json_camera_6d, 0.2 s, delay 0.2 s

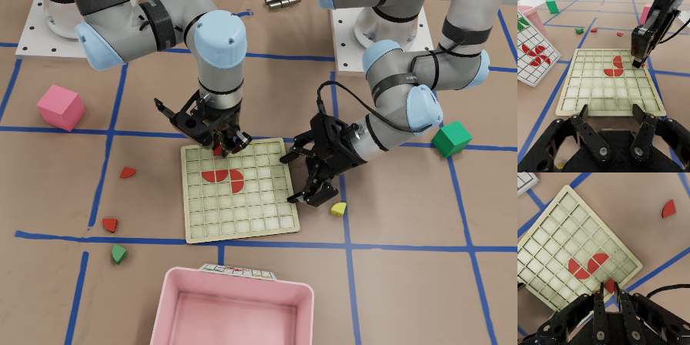R -78 -51 940, -7 49 87, -80 -55 25, 25. L 53 18 926, -75 41 53, -13 -87 48, 89. Camera 817, 7 -50 -87
{"right": {"position": [-0.078, -0.051, 0.940], "rotation": [-0.596, 0.679, -0.429, -0.800, -0.548, 0.245], "gripper": 0.025}, "left": {"position": [0.053, 0.018, 0.926], "rotation": [-0.653, -0.288, -0.701, -0.134, -0.866, 0.481], "gripper": 0.089}}

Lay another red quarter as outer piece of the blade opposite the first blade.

{"right": {"position": [-0.078, -0.049, 0.944], "rotation": [-0.602, 0.670, -0.433, -0.795, -0.553, 0.250], "gripper": 0.004}, "left": {"position": [0.053, 0.018, 0.926], "rotation": [-0.653, -0.288, -0.700, -0.134, -0.866, 0.481], "gripper": 0.089}}
